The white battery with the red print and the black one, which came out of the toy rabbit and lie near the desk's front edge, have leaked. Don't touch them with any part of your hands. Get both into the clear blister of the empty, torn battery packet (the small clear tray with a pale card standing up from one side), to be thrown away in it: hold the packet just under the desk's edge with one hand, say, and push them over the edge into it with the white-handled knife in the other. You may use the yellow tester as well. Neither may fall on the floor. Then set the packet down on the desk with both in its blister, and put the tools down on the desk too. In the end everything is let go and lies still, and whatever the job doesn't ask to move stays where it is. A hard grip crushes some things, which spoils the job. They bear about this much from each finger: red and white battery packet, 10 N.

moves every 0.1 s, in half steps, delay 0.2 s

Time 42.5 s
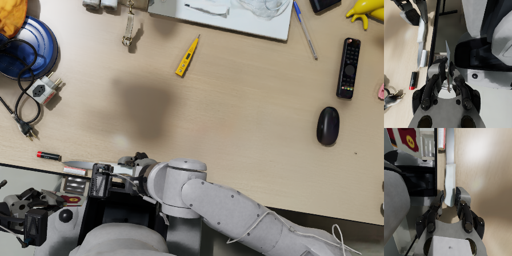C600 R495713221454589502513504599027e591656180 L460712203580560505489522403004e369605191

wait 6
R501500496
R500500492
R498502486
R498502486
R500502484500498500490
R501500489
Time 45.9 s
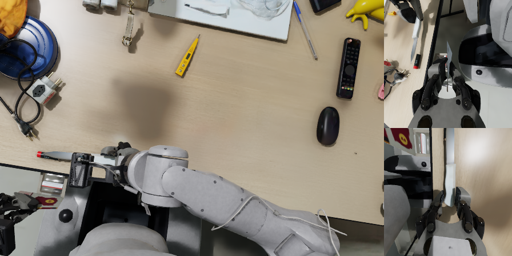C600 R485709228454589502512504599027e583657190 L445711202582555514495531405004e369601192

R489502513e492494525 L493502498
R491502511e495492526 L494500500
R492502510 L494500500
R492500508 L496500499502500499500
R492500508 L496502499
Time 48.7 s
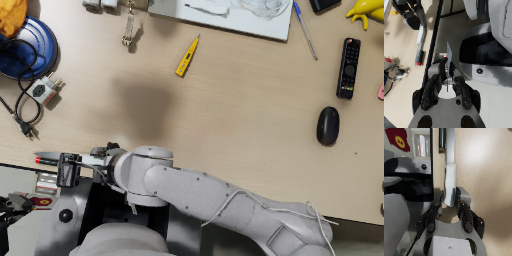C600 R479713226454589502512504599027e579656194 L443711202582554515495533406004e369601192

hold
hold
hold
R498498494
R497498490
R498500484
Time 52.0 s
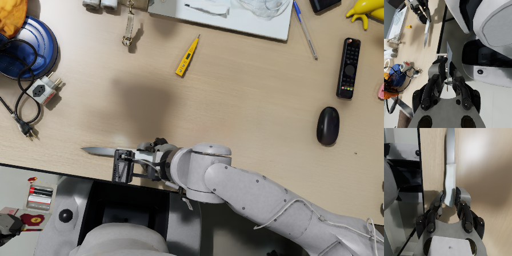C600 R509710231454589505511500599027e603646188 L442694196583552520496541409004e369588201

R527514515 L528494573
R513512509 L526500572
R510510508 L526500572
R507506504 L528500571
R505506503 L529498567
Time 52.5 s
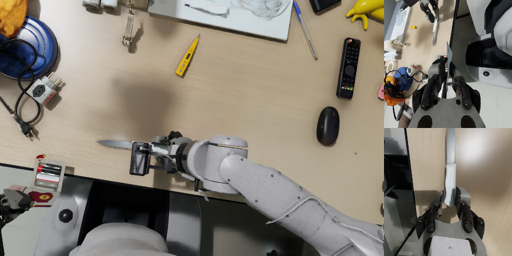C600 R516712234455589505511500599027e607643187 L448693212583553519496540408004e370585205

R503504503 L519498545
L514502536500498500500
L512508534
L513506538500500500500
L510506530498500501500
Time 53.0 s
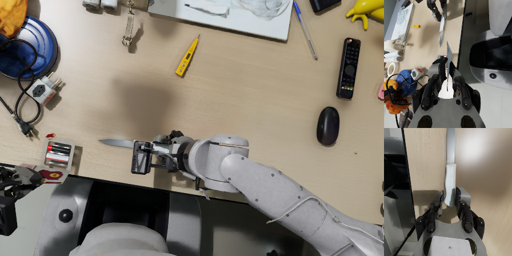C600 R516713234455589505512500599027e607643187 L453694222583553519496539408004e369587203

L507504525
L503506518
L502510514498498501500
L501510512
L501508512
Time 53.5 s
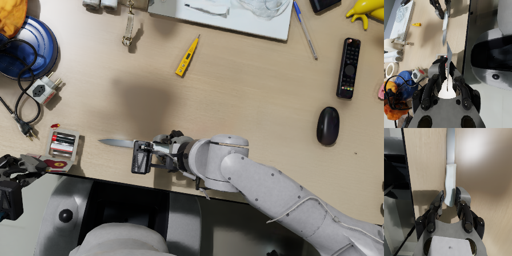C600 R516713234455589505512500599027e607643187 L454696226583553518496537407004e369591201

L501508510498500501500
L502506508
L502504508
L499506504
L499504504
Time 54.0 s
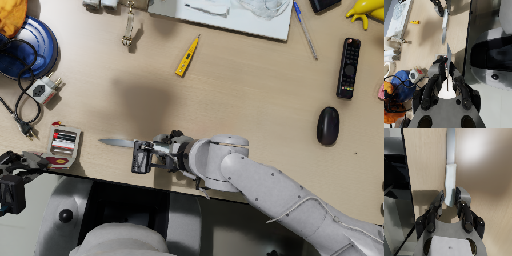C600 R516713234455589505512500599027e607643187 L455697228583553517496536407003e368594199

L499502504
L499502502
hold
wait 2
R499500498502500499517 L499500502500500500533
R499500498502500499517 L499500502500500500533
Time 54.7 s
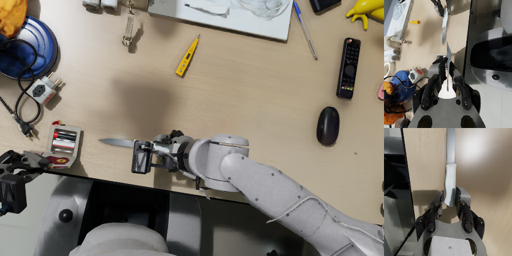C600 R516713234455589505512500599027e607643187 L455698228583553517496536407003e368594199

R499500496501500502515 L501498502500500500522
L500498500500500500505
hold
hold
hold
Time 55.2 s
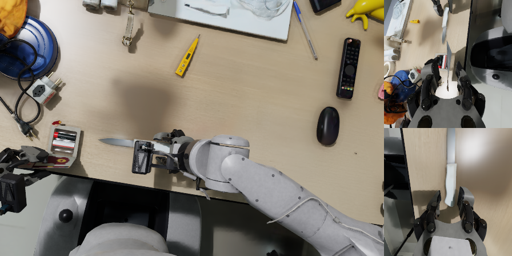C600 R516713234455589506512499599043e607642186 L455698228583554517496536407036e369593199

R504492499 L491492496
R508482500 L480486495
R521462500 L455476486
R530444502 L436464480
R534436503 L425462475
R534436503 L427462475
R526454505 L445474480
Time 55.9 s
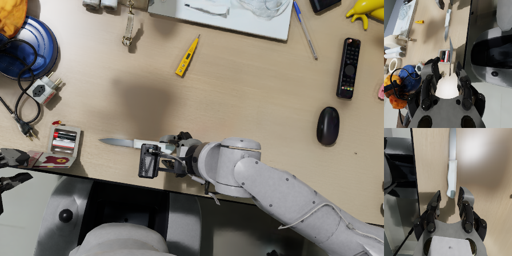C600 R520705233454589505511500599043e611639185 L445691227583552519497537407036e370583206

R518470505 L461486486
R509486502 L479494493
R503494503 L491500498
R501496504
R501496504
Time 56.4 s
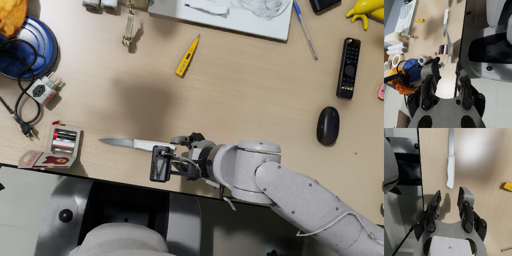C600 R525697233454589506512499599043e616634184 L435686224583554517496536407036e374573213

hold
hold
hold
hold
hold
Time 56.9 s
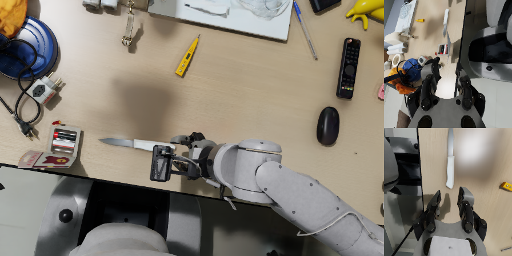C600 R525697233454589506512499599043e616634184 L435686224583554517496536407036e374573213

hold
hold
hold
hold
hold
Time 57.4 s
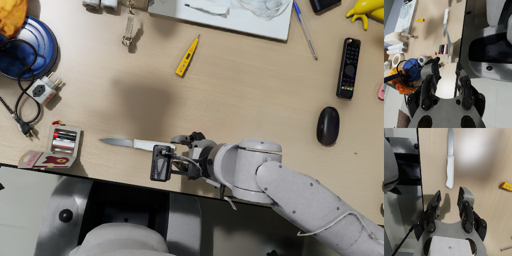C600 R525696233454589506512499599043e616634184 L435686224583554517496536407036e374573213

hold
hold
hold
hold
hold
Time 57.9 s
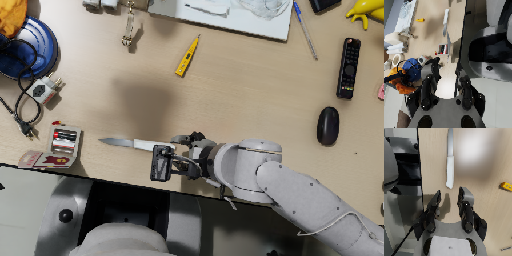C600 R525696233454589506512499599043e616634184 L435686224583554517496536407036e374573213

done
